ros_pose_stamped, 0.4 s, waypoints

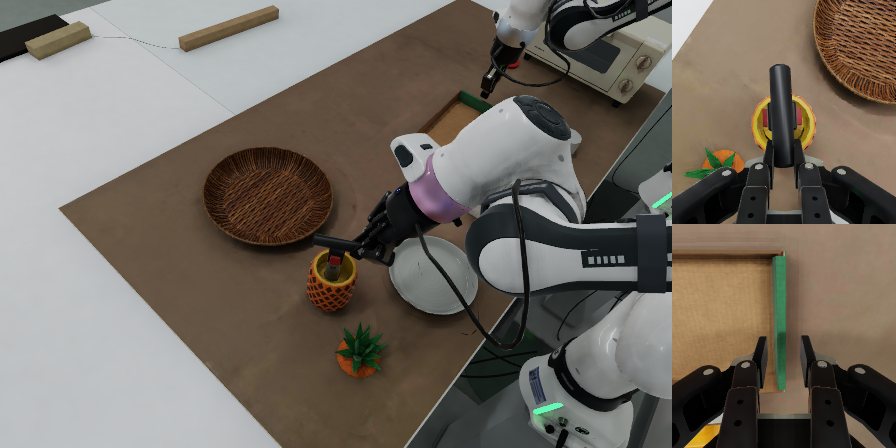R 547 -147 70, 1 -11 -99, 9 -99 11, 30. L 421 593 176, 36 21 -91, 51 -86 0, 19. Camera 237 973 761, 33 -52 -79, -74 -66 13
right_pose: {position: {x: 0.5470, y: -0.1472, z: 0.0699}, orientation: {x: 0.998, y: 0.045, z: 0.004, w: 0.054}}
right_gripper: {position: 0.0298}
left_pose: {position: {x: 0.4213, y: 0.5928, z: 0.1760}, orientation: {x: -0.942, y: -0.256, z: -0.208, w: 0.057}}
left_gripper: {position: 0.0188}

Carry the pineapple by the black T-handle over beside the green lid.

right_pose: {position: {x: 0.5470, y: -0.1471, z: 0.0694}, orientation: {x: 0.997, y: 0.045, z: 0.005, w: 0.055}}
left_pose: {position: {x: 0.4292, y: 0.5856, z: 0.2419}, orientation: {x: -0.947, y: -0.236, z: -0.209, w: 0.052}}
left_gripper: {position: 0.0005}
